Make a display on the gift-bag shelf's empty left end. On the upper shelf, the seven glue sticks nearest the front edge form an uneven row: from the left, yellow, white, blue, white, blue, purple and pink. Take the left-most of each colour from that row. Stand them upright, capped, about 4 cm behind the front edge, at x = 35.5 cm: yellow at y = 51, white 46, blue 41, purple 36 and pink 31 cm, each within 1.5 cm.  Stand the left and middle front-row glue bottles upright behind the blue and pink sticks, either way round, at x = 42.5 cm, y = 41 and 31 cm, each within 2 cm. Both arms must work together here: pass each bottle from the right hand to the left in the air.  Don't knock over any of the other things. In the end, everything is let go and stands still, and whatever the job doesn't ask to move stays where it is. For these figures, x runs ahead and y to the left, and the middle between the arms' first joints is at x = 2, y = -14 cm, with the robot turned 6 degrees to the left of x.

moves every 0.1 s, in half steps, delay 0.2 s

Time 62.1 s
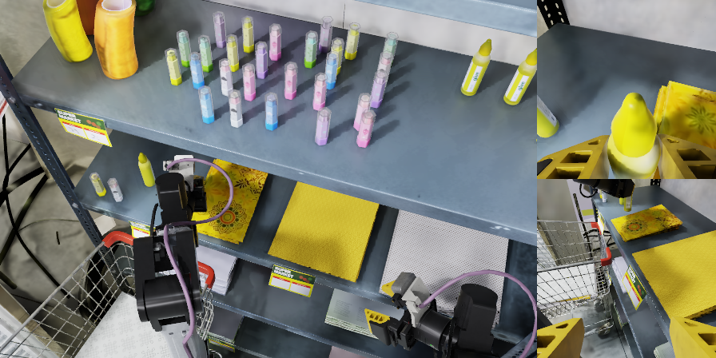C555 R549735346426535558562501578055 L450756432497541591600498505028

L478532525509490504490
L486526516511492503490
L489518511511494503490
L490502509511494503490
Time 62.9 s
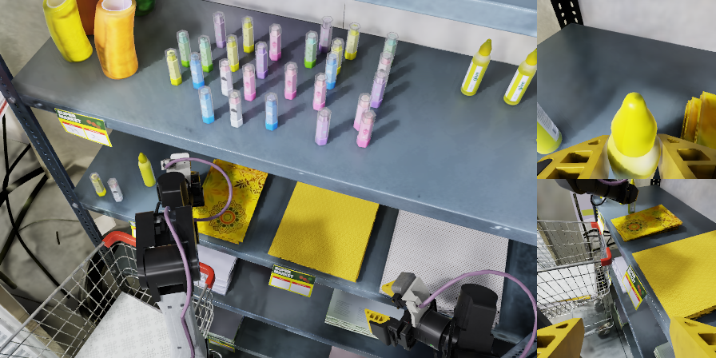C555 R549735346426535558562501578055 L446763436491537592600499510029

L496508499
L496506499
L496504499
L496504499
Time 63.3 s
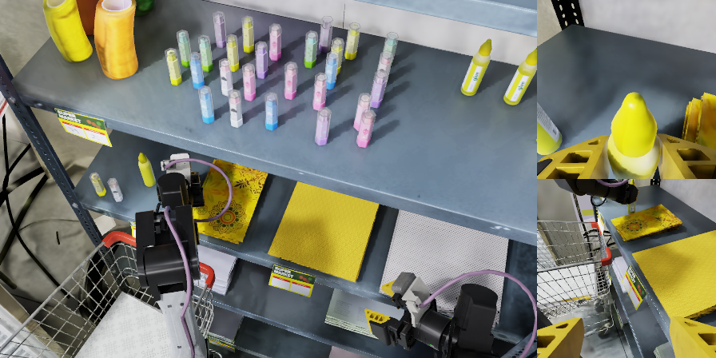C555 R549735346426535558562501578055 L446763437491536593599499510029

L498504499
hold
hold
hold
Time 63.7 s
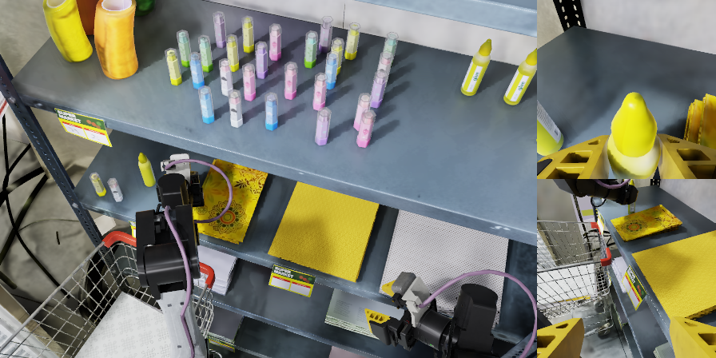C555 R549735346426534558562500578055 L446763437490536593599499511029

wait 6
L502502499498500501524
L501502498498500501524
L499502498498500501516
hold
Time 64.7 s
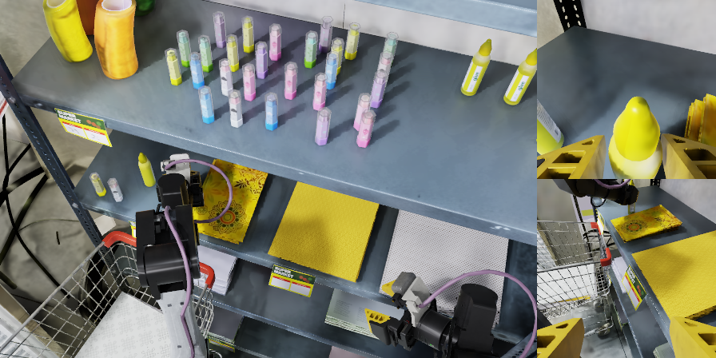C555 R549735346426534558562500578055 L446763437490536593599499511051

hold
hold
L504494484
L504486470
L508470446
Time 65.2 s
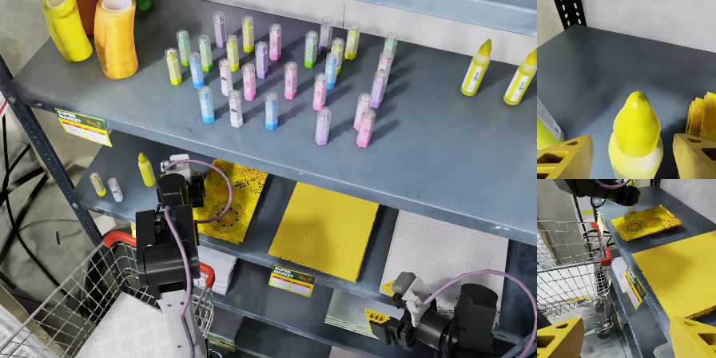C555 R549735346426534558562500578055 L446764436490537592599499511051

L509442435
L505426434509502502500
L501428437509504502500
L497440438505506503500
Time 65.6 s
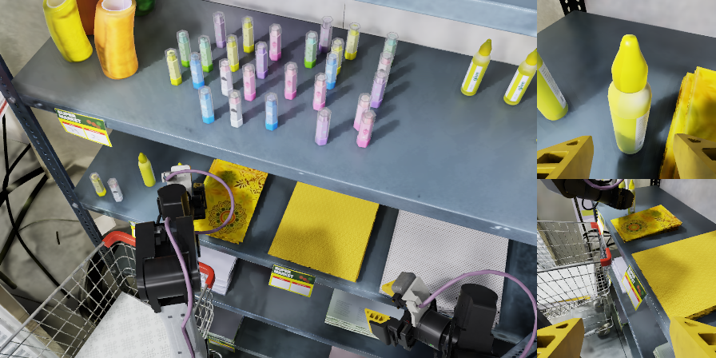C555 R549735346426534558562500578055 L448761425490539592599499511051

L501448435502512501500
L503446429500516500489
L503440422500520500489
L509438419498522501494
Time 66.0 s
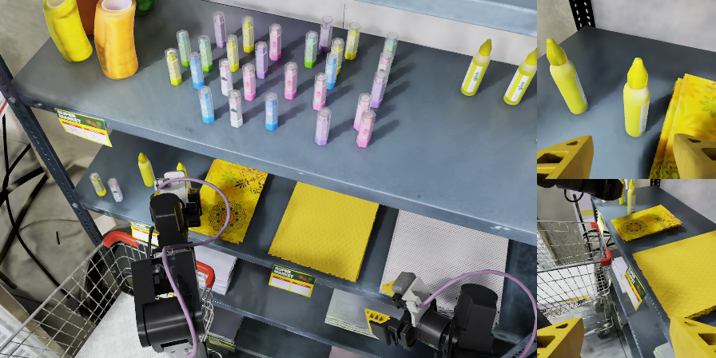C555 R549735346426534558562500578055 L446753416490536593599499511049

L513444420496526501500
L520452424494528500500
L521458428491528496500
L526448437491528496500
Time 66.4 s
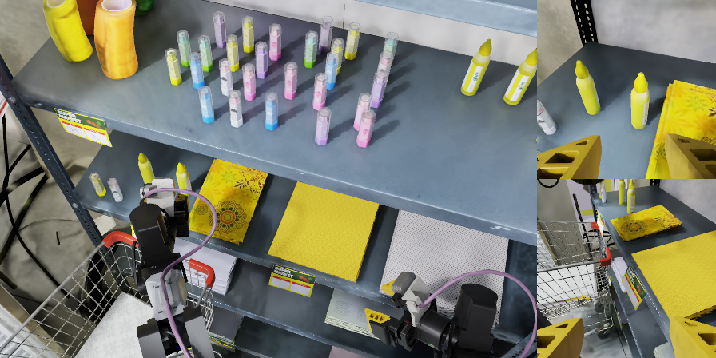C555 R549735346427534559562500578055 L444739403496533594600501504041

L526430445495528497500
L531408454498530499500
L532402458499530498500
L538392465498530499500
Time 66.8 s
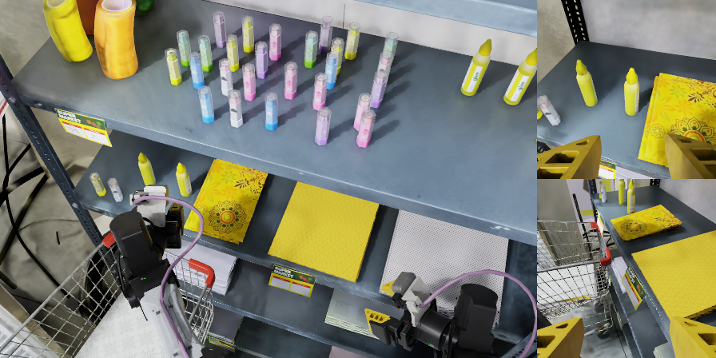C555 R549735346427534559562500578055 L444730394505535593600499495041

L541386470498530499500
L543382476498530499500
L542386478497530497500
L538396481496528495500
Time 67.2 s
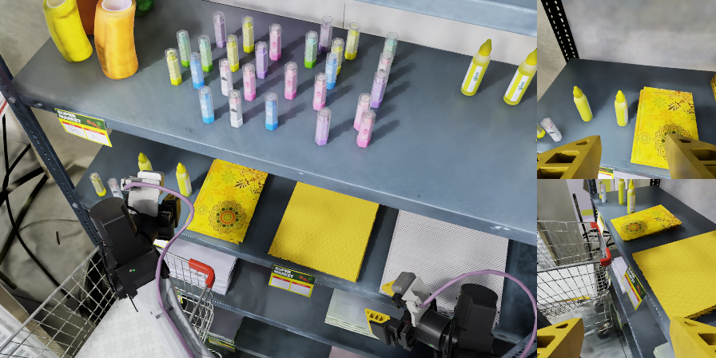C555 R549735346427534559562500578055 L447714391513535593599500486041

L538402479495526495500
L538402479496524495500
L537402477497524497500
L537408477498522494500
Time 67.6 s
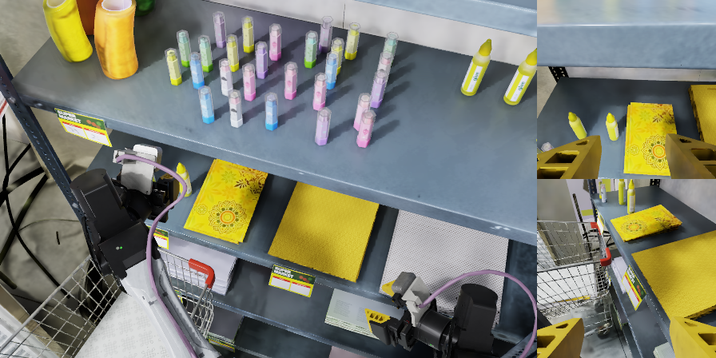C555 R549735346427534559562500578055 L450693391524535590597500474041

L535414478496522495500
L542422486496524495500
L545428496496528495500
L553450512498532494500
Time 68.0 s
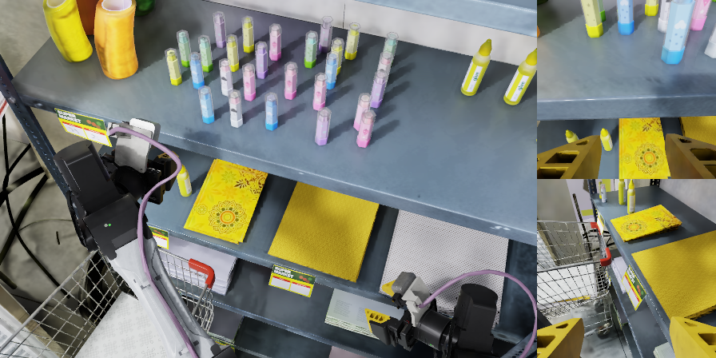C555 R549735346427534559562500578055 L452678391531535588594500466041

L561468525498536494500
L559484527499534496500
L551486525501530498500
L536484509504520499500
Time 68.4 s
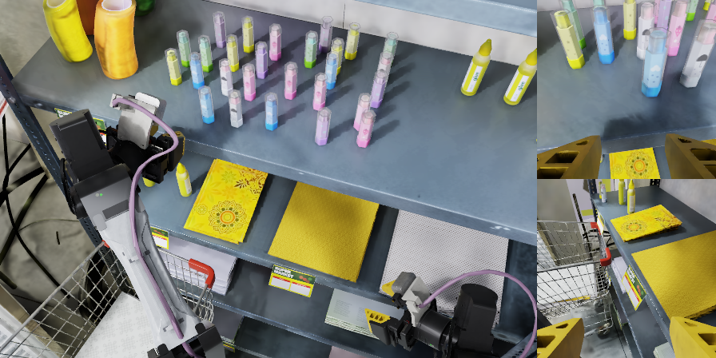C555 R549735346427534559562500578055 L458673396544537582588498453041

L524482495506514498500
L517478487506510500500
L517478487506508500500
L515480487506508500500
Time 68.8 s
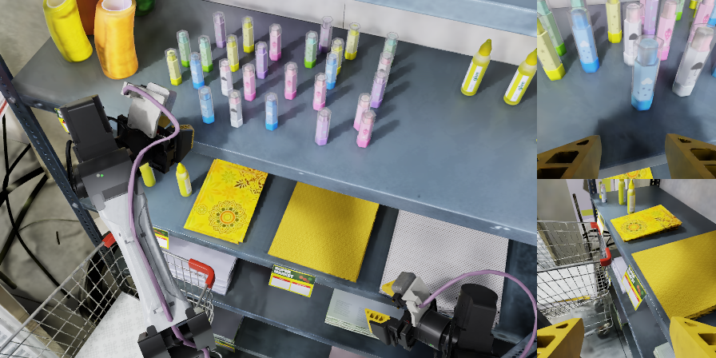C555 R549735346427534559562500578055 L461674399549538579586497449041

L514484490506506498500
L514484490506506498500
L510486493
L509488493
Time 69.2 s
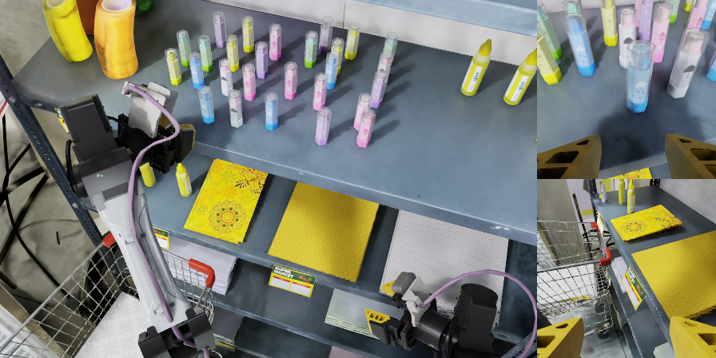C555 R549735346427534559562500578055 L462672398550536578585497447041

L505490495
L503494495
L501496496
L501498498
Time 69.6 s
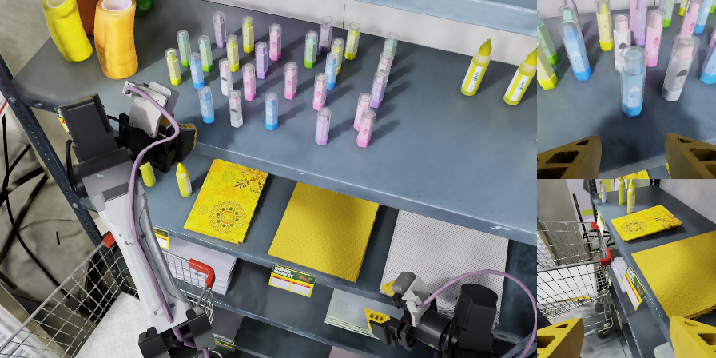C555 R549735346427534559562500578055 L463671398552535578584497446041

hold
hold
L497502503
L497504503
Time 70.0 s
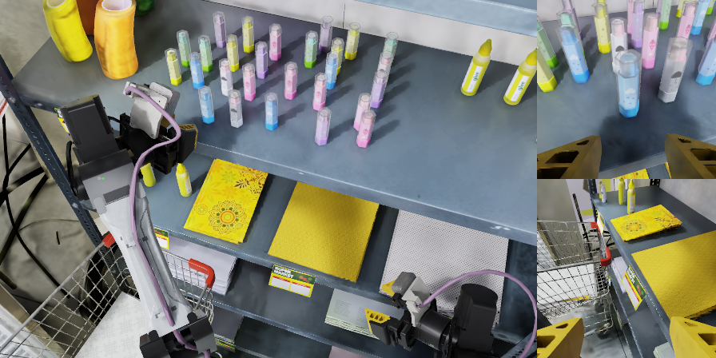C555 R549735346427534559562500578055 L463670397552535578584498445041

L497504503
L497504503
L497504503
L497504503
L497504503
L497504503
L499504502
L499504502
L504508515498500501512
L508510529498500501512
L514514542498498501507
L510516551
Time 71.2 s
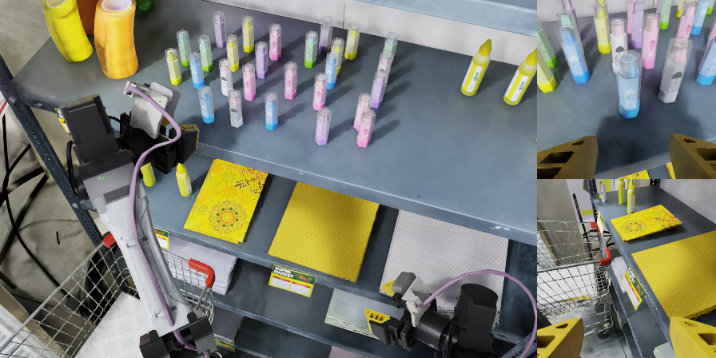C555 R549735346427534559562500578055 L464671398553534578583499444052

L509516554498494499500
L506512552498494499500
L506510544498492499500
L504508538498492499500
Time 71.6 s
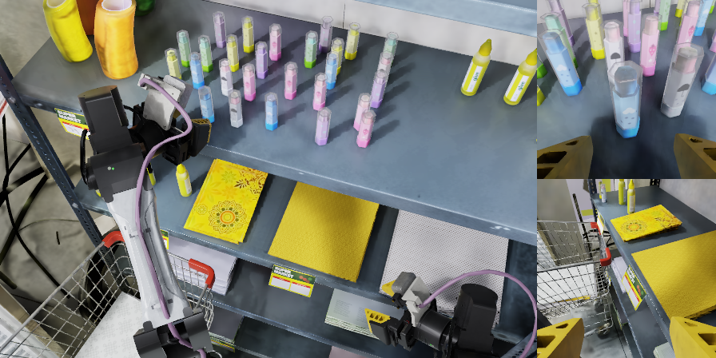C555 R549735346427534559562500578055 L468673405554535577582499443052

L505506532498492499500
L502506531498494501500
L502508529498494499500
L504508528498494499500
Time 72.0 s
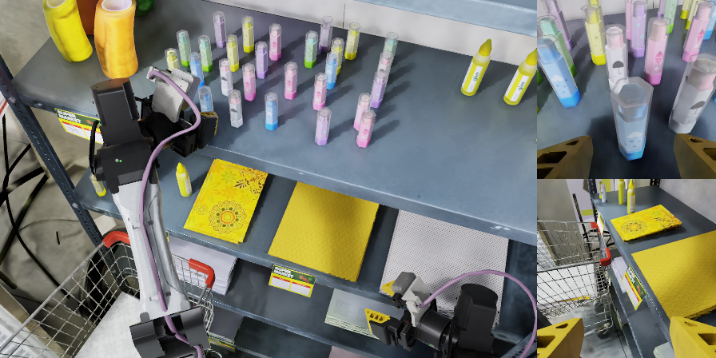C555 R549735346427534559562500578055 L470674409553535577582499443052

L506504528
L506506528
L500506523
L495506518
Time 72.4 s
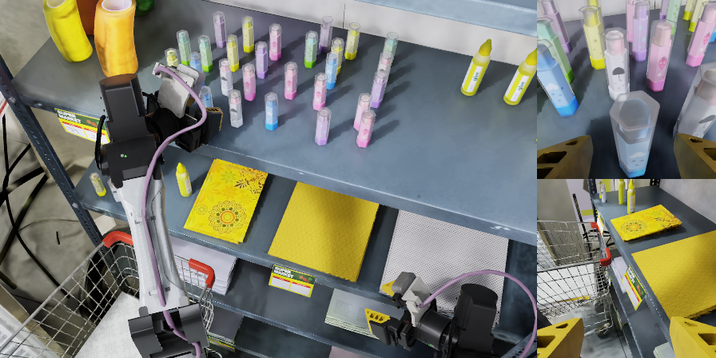C555 R549735346427534559562500578055 L472674411553535577583499444052

L498502509498494501494
L505502503498496501494
L505502503498496501462
L502502501499496498466
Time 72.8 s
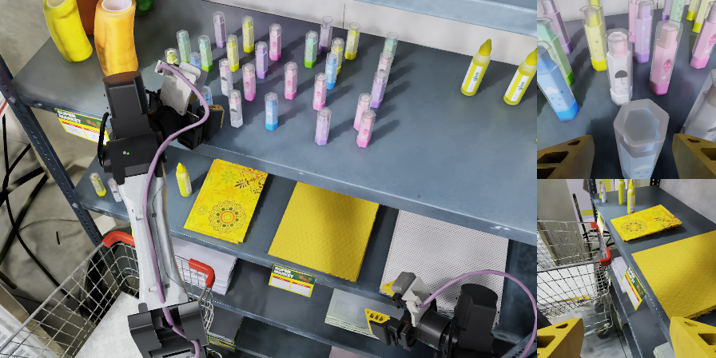C555 R549735346427534559562500578055 L472675413553535577583499444047

L498500501499496498483
L498500501499496498490
L498500499498496499490
L498500499498496499490
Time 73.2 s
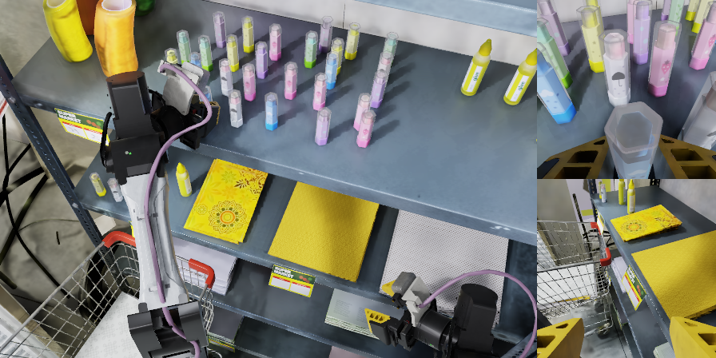C555 R549735346427534559562500578055 L473675413553535577583499444023

L496484495
L495466491
L492448488
L491442490
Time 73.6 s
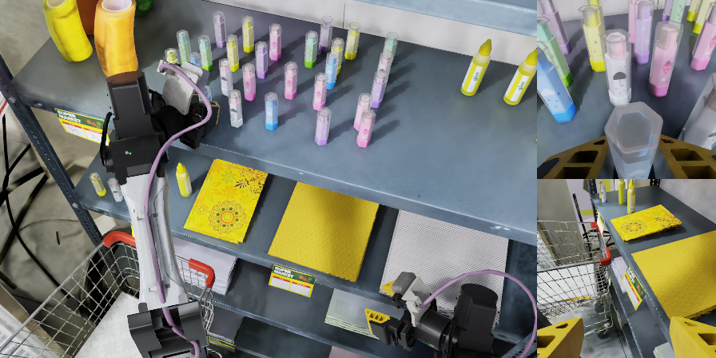C555 R549735346427534559562500578055 L473673412552535578583498445023

L494470493
L495498497491500498490
L498516499491500498490
L496512501494502500490
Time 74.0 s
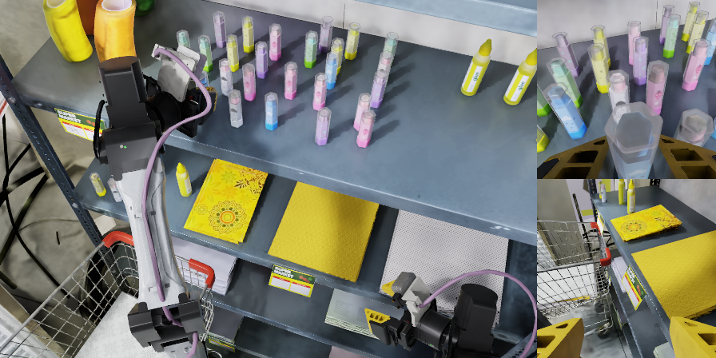C555 R549735346427534559562500578055 L472665411551534579584500445023

L497506503
L497504503
L497500503
hold
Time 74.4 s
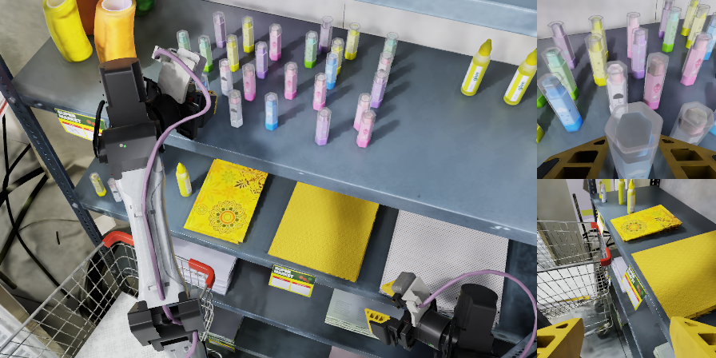C555 R549735346427534559562500578055 L472666411552536578584498446023

L501494498
L503494497
hold
hold
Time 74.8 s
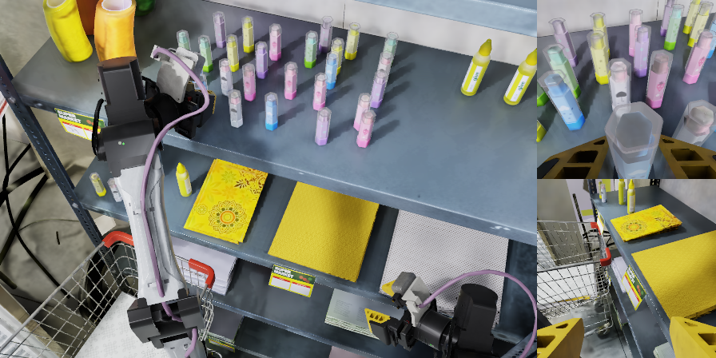C555 R549735346427534559562500578055 L472666411552536578584498445023

hold
hold
L490498486
L480496472
L466494453500494500490
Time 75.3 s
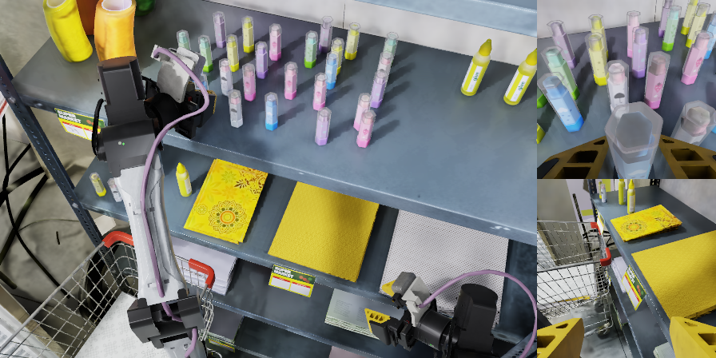C555 R549735346427534559562500578055 L472666411552536577583498445023

L464492437502492499490
L464488423502488501490
L465490418502486499490
L457502421500482500490
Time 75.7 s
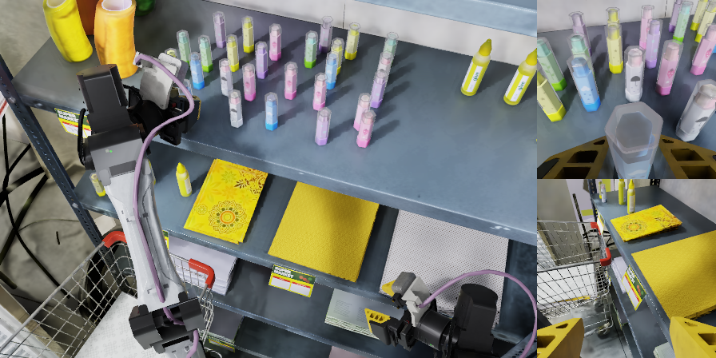C555 R549735346427534559562500578055 L463665405547536581587498450023

L450520425498480499490
L453546443495480497490
L463562456495482497490
L475574478498486499490
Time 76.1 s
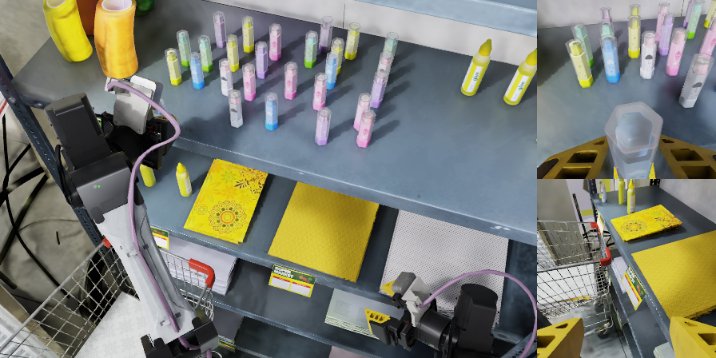C555 R549735346427534559562500578055 L454666392535535587593499463023

L478572494502488501490
L479572506507488504490
L474574511508486506490
L469580515508484508490
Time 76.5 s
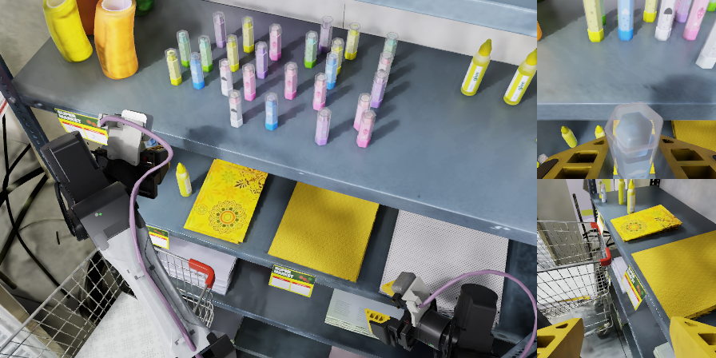C555 R549735346427534559562500578055 L451679389532538587595494468023

L464582514508480508490
L461588515508478508490
L459590516508476508490
L456594521510476507490
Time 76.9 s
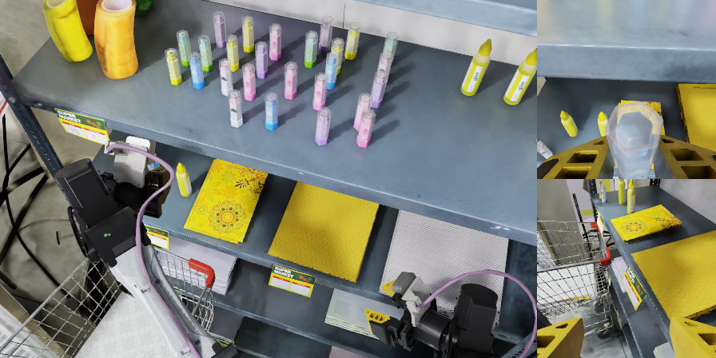C555 R549735346427534559562500578055 L448698390526539588596494474023

L453596524510474507490
L450592530510474507490
L448584535511474509490
L448572544511476511490
